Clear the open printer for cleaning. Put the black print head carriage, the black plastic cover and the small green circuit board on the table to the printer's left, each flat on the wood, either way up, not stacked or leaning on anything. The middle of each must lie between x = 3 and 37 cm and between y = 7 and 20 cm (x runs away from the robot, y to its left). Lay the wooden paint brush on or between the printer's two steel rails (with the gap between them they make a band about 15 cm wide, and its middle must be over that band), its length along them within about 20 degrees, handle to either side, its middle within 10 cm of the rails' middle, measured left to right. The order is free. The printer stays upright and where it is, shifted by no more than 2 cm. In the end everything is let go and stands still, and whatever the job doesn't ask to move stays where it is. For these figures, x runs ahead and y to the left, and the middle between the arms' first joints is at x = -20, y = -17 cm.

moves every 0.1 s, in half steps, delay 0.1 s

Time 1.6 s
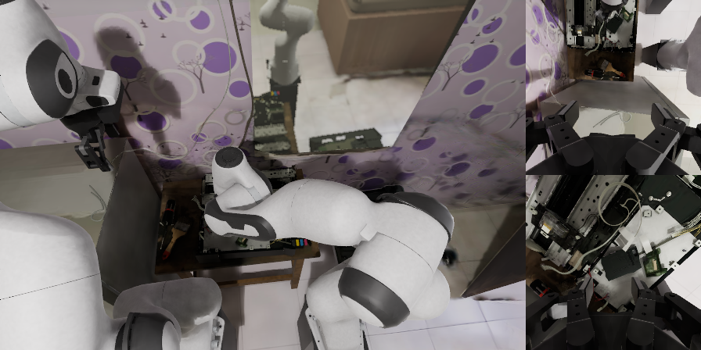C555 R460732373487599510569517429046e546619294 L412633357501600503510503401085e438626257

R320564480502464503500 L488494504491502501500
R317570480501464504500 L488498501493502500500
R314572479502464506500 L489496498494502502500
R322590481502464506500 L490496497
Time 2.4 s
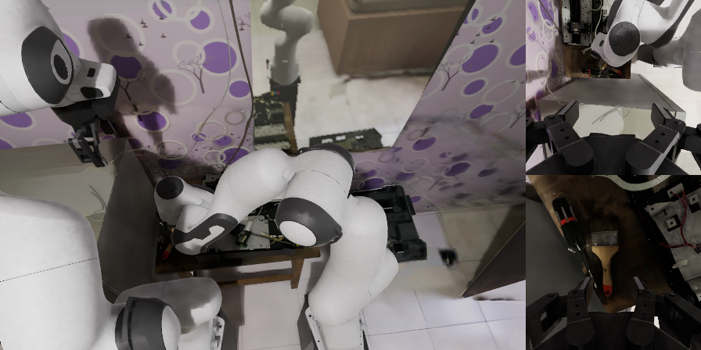C555 R414752365478597510589524462046e519628328 L410631357501600499509499400085e437624261

R452620505
R475588506
R488562504
R492534503
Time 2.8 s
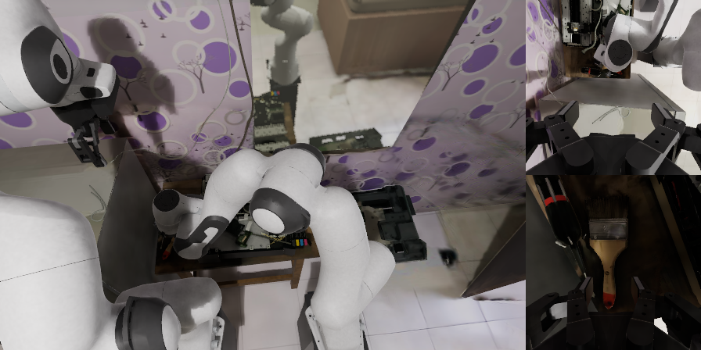C555 R408769365478597508590523464046e508637337 L410631357501600499509499400085e437624261

R492516503
R491506501
R491504501
R494506502
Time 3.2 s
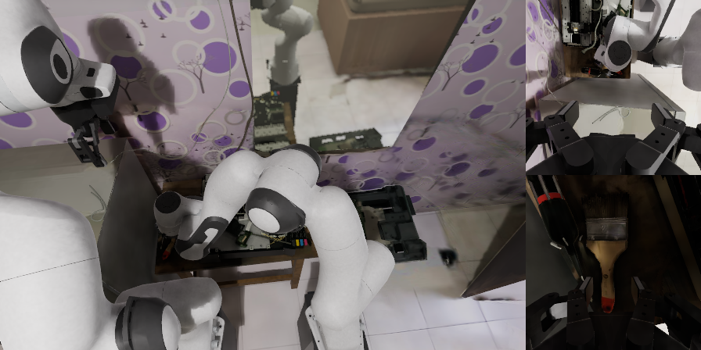C555 R408771365478597508590524464046e507639338 L410631357501600499509499400085e437624261

R496508501
R497508500
R497506500
R497504500
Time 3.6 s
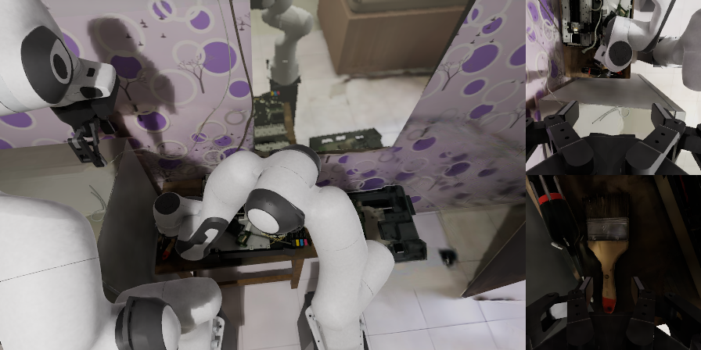C555 R407771365478597509590524464046e506639337 L410631357501600499509499400085e437624261

hold
hold
hold
hold
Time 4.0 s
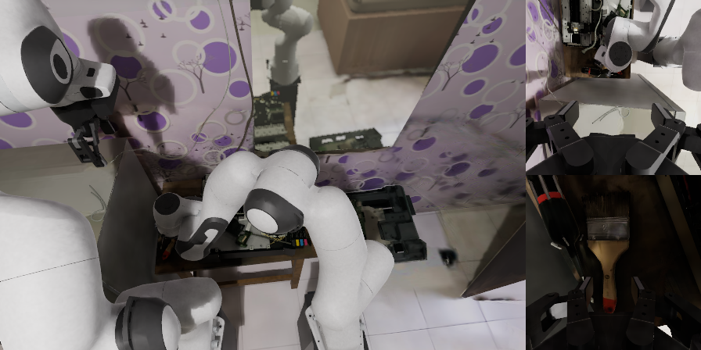C555 R407772365478597509590524463046e506640338 L410631357501600499509499400085e437624261

hold
R492514506500498500500
R483528514
R480542514
R479550512498498501500
R486548508
R490542502
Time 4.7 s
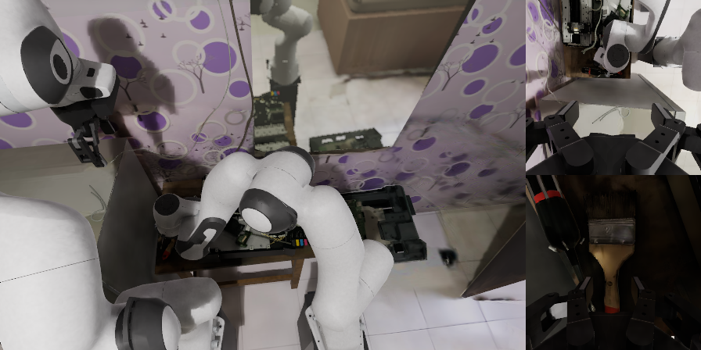C555 R405777367477597509590524464046e503643340 L410631357500600499509499400085e437624261

R494526502
R494512502
R496502501
R500500500
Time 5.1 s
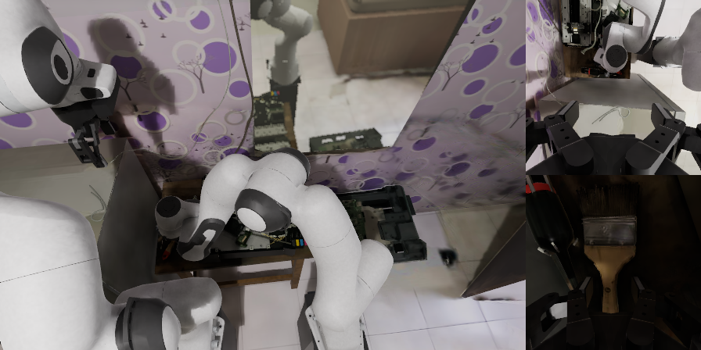C555 R405781367477597508590524465046e501646341 L410631357500600499509499400085e437624261

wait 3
R500500500500500500460
R500500500500500500460
R500500500500500500460
R500500500500500500466
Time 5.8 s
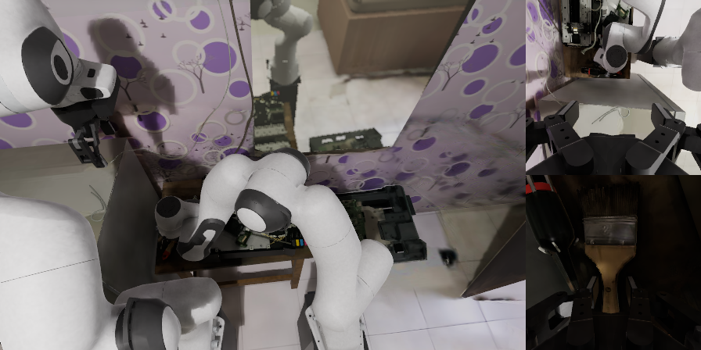C555 R404781367477597509590524465029e501646341 L410631357500600499509499400085e437624261

R500500500500500500475
R502500499500500500480
R502500499500500500480
R502500499500500500480
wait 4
R509480496
R519458492
R523422491
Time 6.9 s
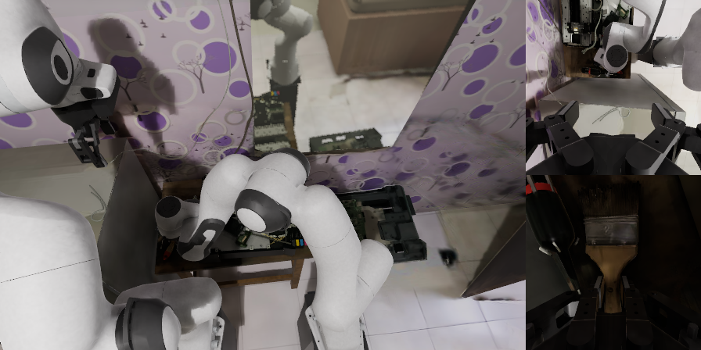C555 R404781367477597509590525465020e501645341 L410631357500600499509499400085e437624261

R529386489
R537348496
R547326504
R579332525496514491490
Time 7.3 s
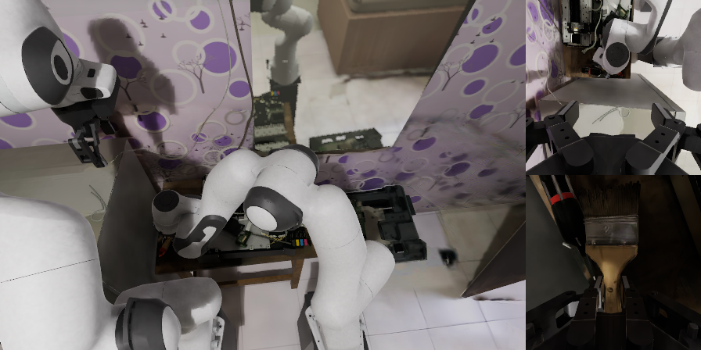C555 R404767367474596509589527463020e507639338 L410631357500600499509499400085e437624261

R609350543494530487490
R641398565491542487490
R657440577491546487490
R667474581488548486490
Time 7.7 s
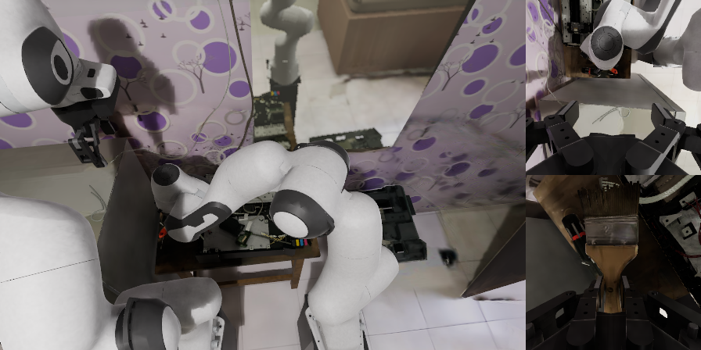C555 R414747376479597510582523447020e520629330 L410631357500600499509499400085e437624261

R667492581486550488490
R665496577486552488490
R661494575486554490490
R657490573486556490490
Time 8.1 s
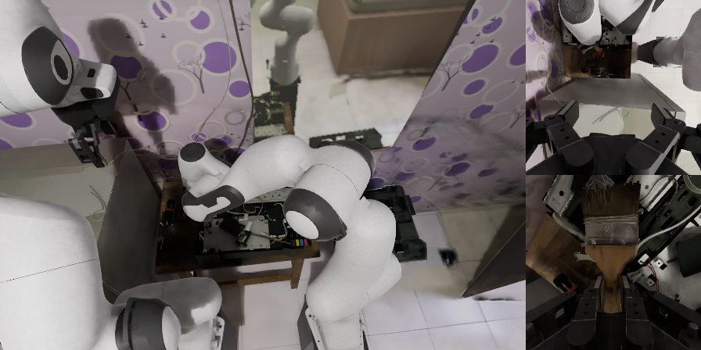C555 R437746392486599510566516427020e528625328 L410631357500600499509499400085e437624261

R654488570486556490490
R653488571486556490490
R650488570487556492490
R643494571485554493490
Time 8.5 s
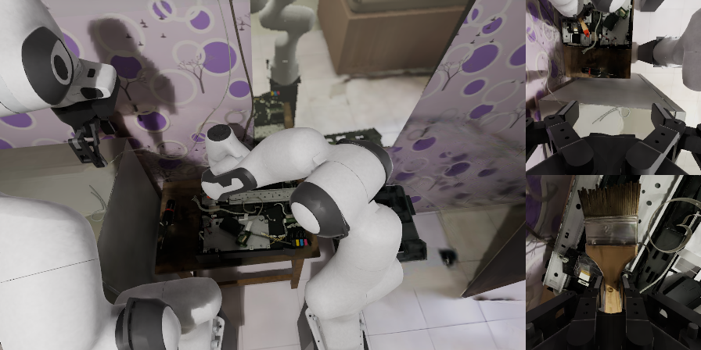C555 R460746407493599508543510410020e533624328 L410631357500600499509499400085e437624261

R637498570485554493490
R608514556487548495490
R581528546488542496490
R544542525488530496490
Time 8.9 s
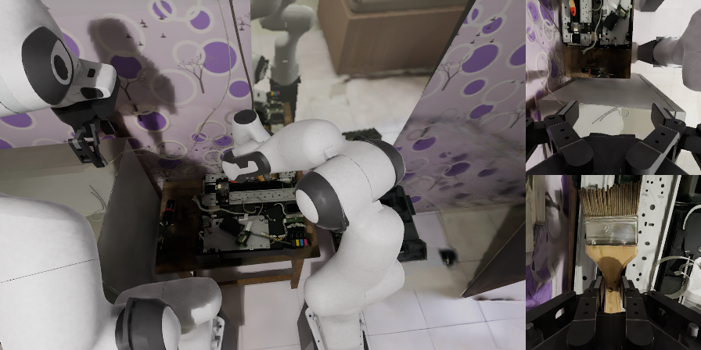C555 R481747419498600505517505402020e536624330 L410631357500600499509499400085e437624261

R521550509489522498490
R504546502492512499490
R497538500494506499490
R496526501
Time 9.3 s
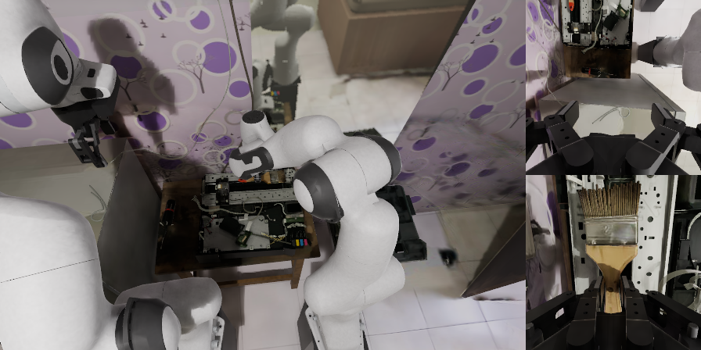C555 R487754421500600501506501400020e536626335 L410631357500600499509499400085e437624261

R497518500
R497508500
hold
hold
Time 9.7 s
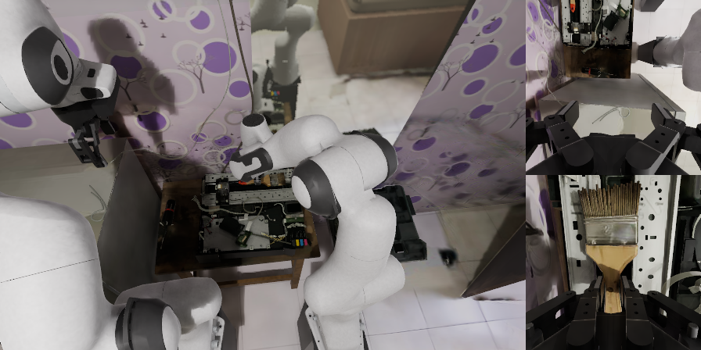C555 R486758421500600500505500400020e535627338 L410631357500600499509499400085e437624261

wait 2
R498498497
R498498494
R498498494
R498498494
R498498494
R498498494
R499498496
R501498494
R502498496
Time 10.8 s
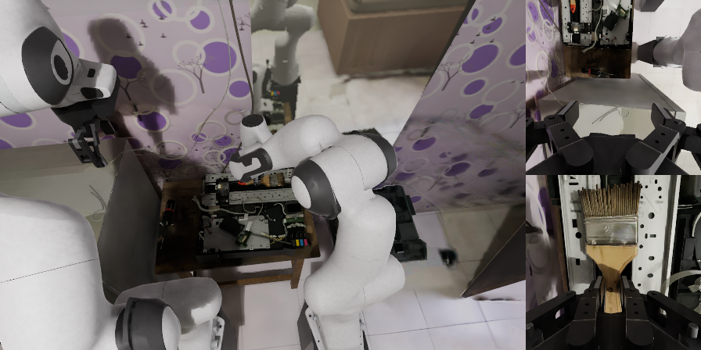C555 R486758420500600500505500400020e535627338 L410631357500600499509499400085e437624261

R503498498
R503498498
R505498497
R503498498
R503498498
R502498496
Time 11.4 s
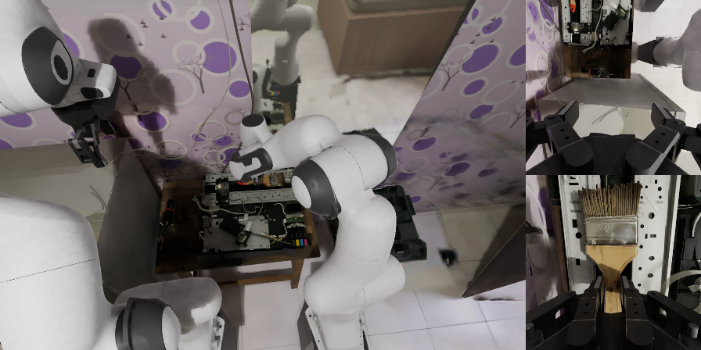C555 R486758420500600500505500400020e535627338 L410631357500600499509499400085e437624261

R502498496
R502498496
hold
hold
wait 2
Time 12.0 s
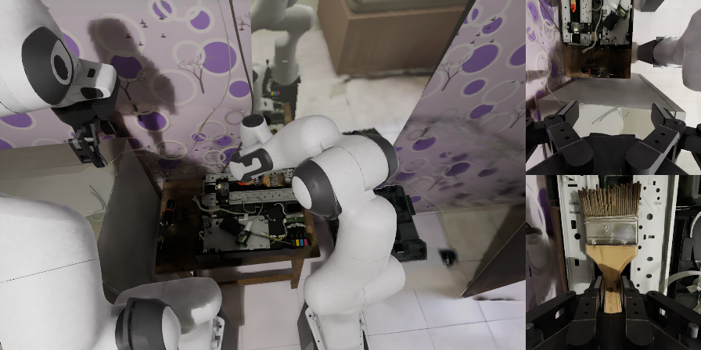C555 R486757420500600500505500400020e535627337 L410631357500600499509499400085e437624261

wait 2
R500502500500500500517
R500502500500500500517
R500500500500500500517
R498500501500500500510
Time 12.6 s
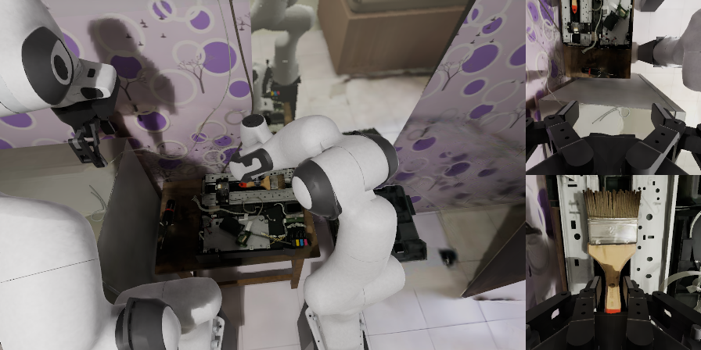C555 R486757420500600500505500400032e535627337 L410631357500600499509499400085e437624261

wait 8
R501482492500490500500
R504464485500482500500
R499450464500454500537
R496442442500430500537
